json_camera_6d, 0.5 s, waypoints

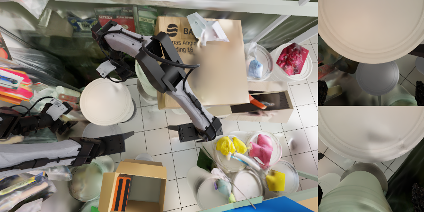R -216 -171 631, -24 35 91, -72 -69 7, 94. L -440 49 577, 18 -10 98, 72 69 -6, 93. Camera 564, 7 -16 -98
{"right": {"position": [-0.216, -0.171, 0.631], "rotation": [-0.647, 0.637, -0.418, -0.723, -0.687, 0.073], "gripper": 0.094}, "left": {"position": [-0.440, 0.049, 0.577], "rotation": [0.666, -0.720, -0.195, 0.725, 0.686, -0.062], "gripper": 0.093}}

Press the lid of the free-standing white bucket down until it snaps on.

{"right": {"position": [-0.217, -0.170, 0.635], "rotation": [-0.650, 0.636, -0.417, -0.723, -0.687, 0.079], "gripper": 0.094}, "left": {"position": [-0.440, 0.049, 0.577], "rotation": [0.666, -0.720, -0.195, 0.725, 0.686, -0.062], "gripper": 0.094}}
